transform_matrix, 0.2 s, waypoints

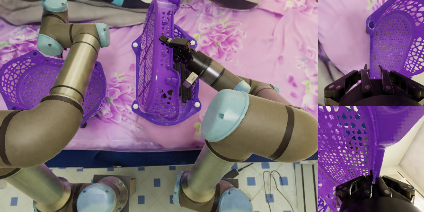R 527 20 382, 53 83 16, -1 -18 98, 5. L 599 471 151, -7 33 -94, -98 17 13, 40. Camera 121 13 1039, 26 2 -96, 3 -100 -2
right matrix: -0.849 -0.006 0.529 0.527 0.521 -0.181 0.834 0.020 0.091 0.983 0.157 0.382; gripper: 0.005
left matrix: -0.208 -0.976 -0.068 0.599 -0.928 0.175 0.329 0.471 -0.309 0.131 -0.942 0.151; gripper: 0.040

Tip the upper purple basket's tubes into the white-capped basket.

right matrix: -0.848 0.003 0.530 0.525 0.526 -0.120 0.842 0.028 0.066 0.993 0.100 0.390; gripper: 0.000
